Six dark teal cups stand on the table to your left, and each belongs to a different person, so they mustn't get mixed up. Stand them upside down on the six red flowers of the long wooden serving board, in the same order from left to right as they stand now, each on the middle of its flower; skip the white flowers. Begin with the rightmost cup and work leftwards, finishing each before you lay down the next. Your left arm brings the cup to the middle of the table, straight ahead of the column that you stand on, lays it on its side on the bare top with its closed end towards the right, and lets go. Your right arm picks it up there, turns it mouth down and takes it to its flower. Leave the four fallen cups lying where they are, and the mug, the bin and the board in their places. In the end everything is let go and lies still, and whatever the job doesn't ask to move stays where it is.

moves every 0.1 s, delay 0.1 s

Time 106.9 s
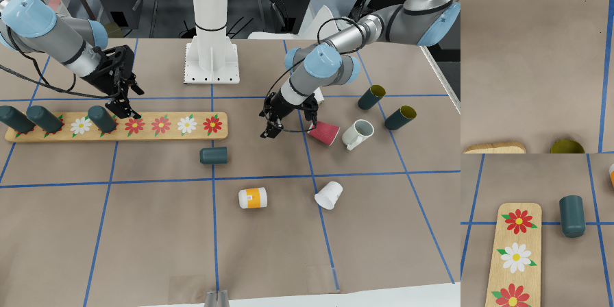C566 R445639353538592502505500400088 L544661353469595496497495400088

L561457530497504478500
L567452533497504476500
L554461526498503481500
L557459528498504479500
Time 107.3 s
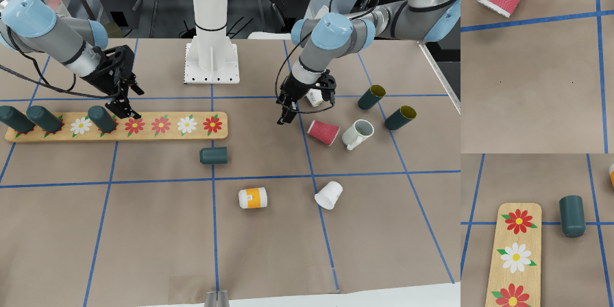C566 R445639353538592502505500400088 L558651360486599494493493400088

L554462526498503480500
L554461526498504480500
L547467523498503483500
L538472520498503486500
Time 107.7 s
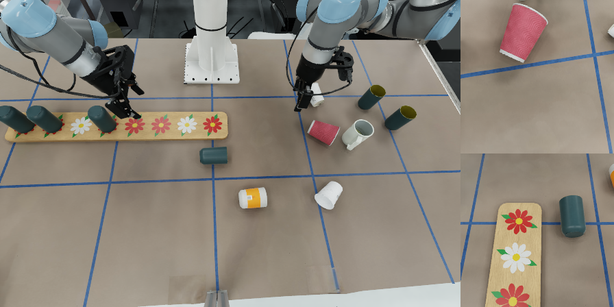C566 R445639353538592502505500400088 L571642367503600493489493401088

L526482514499502491500
L516489509499501494500
L509494505500501497500
L504497502
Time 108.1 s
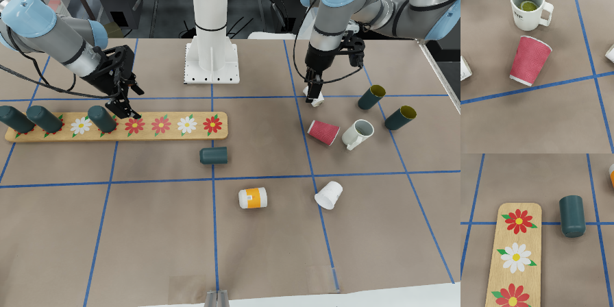C566 R445639353538592502505500400088 L578637370512599492487493401088

L502499501
hold
hold
hold
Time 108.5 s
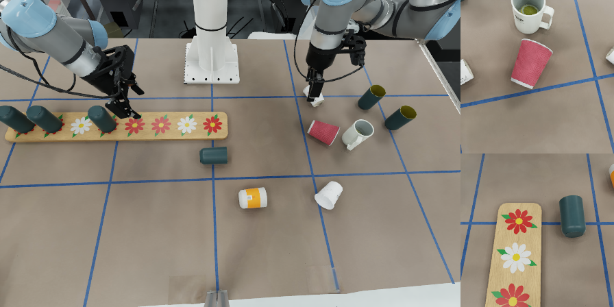C566 R445639353538592502505500400088 L579636371513599492486493401088

R503503498
R512512492500500499500
R524524483499499497500
R538539474499499495500
R552553468499499493500
R563564464499500491500
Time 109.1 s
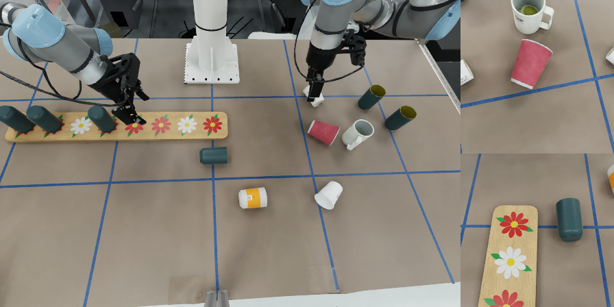C566 R450644349540592502506500400088 L579636371513599492486494401088

R570572465500500489500
R574575469501500488500
R573575475501500487500
R569571482502500488500
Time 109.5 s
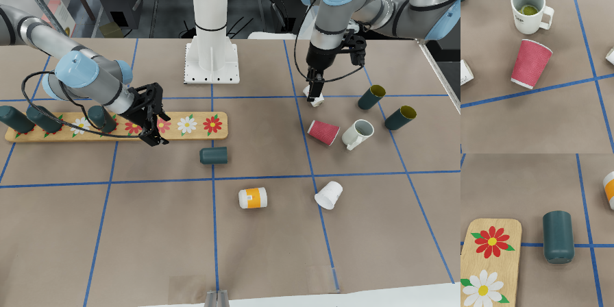C566 R466660341548588502506499400088 L579636371513599492486493401088

R562563488502500489500
R551553493502500490500
R538539497501500492500
R525525499501500495500
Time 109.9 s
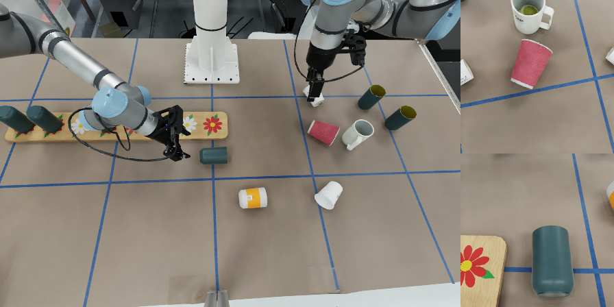C566 R481675337556583503506500400088 L579636371513599492486493401088

R514515500
R508508501
R504504501
R502502501
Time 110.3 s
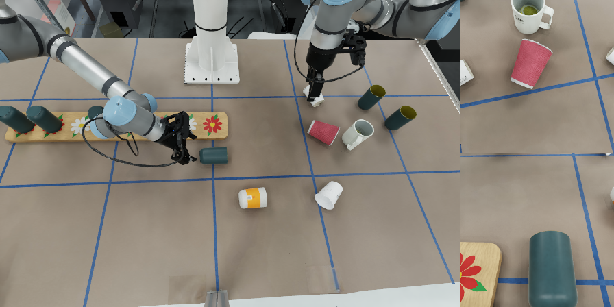C566 R485680337558581503506500400088 L579636371513599492486493401088

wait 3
R504505499
R507509498
R510513497
R512515496
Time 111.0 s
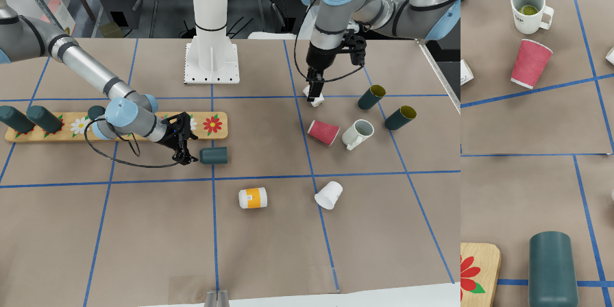C566 R486681337559581503506500400088 L579636371513599492486493401088

R513516496
R513517496
R513518497
R513518498
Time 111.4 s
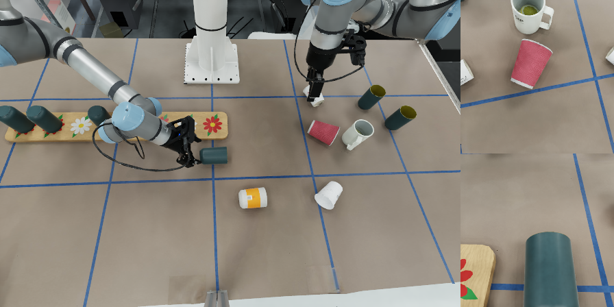C566 R489685336559581504506500400088 L579636371513599492486493401088

R513518499
R513518500
R513518501
R513518501
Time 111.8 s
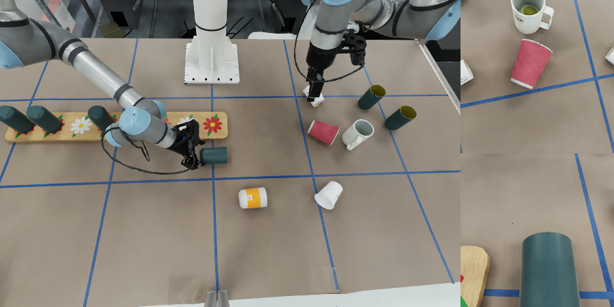C566 R493690336559581504506500400088 L579636371513599492486493401088

R513518501
R513518501
R512516500
R510513500
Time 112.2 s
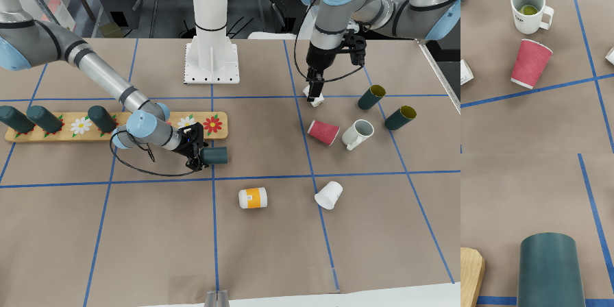C566 R496694336559581504506500400088 L579636371513599492486493401088

R507509500500499500460
R504505500500499500460
R502503500500499500460
hold
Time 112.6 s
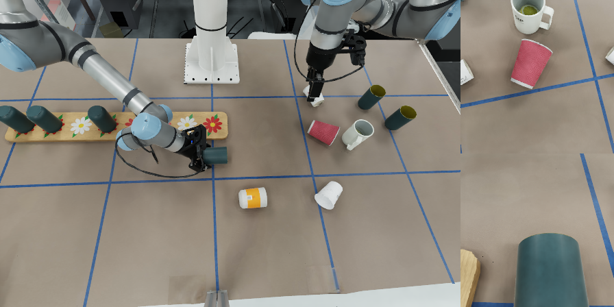C566 R498696336559581504506500400083 L579636371513599492486493401088

R500500500500499500460
R500500500500500500460
R500500500500500500460
R500500500500500500460
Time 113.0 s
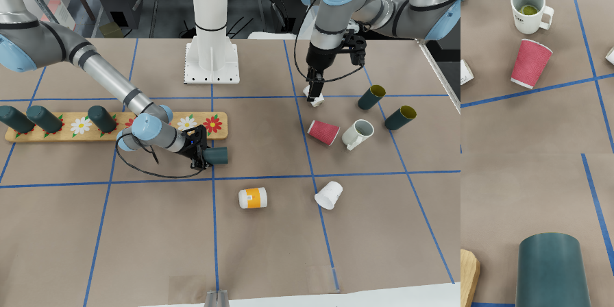C566 R498697336559581504506500400068 L579636371513599492486493401088

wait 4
R497489501500500502490
R495478502500500504490
R480463508499500511490
R464452513499500518490
R449447519498500525490
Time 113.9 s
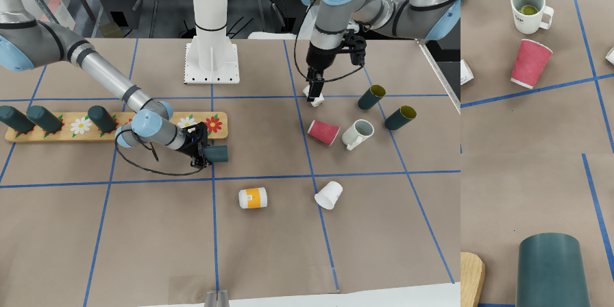C566 R497692337556583504507500400068 L579636371513599492486493401088

R438446524498500529490
R430447527498500532490
R443460521499500525490
R441460522499500526490
